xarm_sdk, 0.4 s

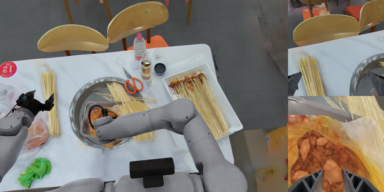R 355 164 69, 40 0 -92, 16 -99 7, 20. L 457 430 233, 79 -20 -58, -25 -97 -2, 83. Camera 9 17 1285, 35 -2 -94, -10 -100 -1
right.set_servo_cartesian([354.6, 163.9, 68.8, 175.8, -23.4, 10.7])
right.set_gripper_position(209)
left.set_servo_cartesian([456.9, 430.2, 232.6, -178.1, -54.6, -16.3])
left.set_gripper_position(849)

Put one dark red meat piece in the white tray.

right.set_servo_cartesian([350.9, 153.6, 84.4, 175.7, -23.5, 10.6])
right.set_gripper_position(167)
left.set_gripper_position(850)
